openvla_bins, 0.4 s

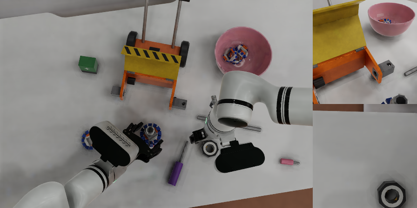R 131 82 934, 0 25 97, -97 22 -6, 58. L -21 78 898, 47 -33 82, 75 64 -17, 58. Camera 975, 0 -25 -97

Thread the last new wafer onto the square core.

128 128 128 128 128 128 255 92 138 111 119 121 132 255
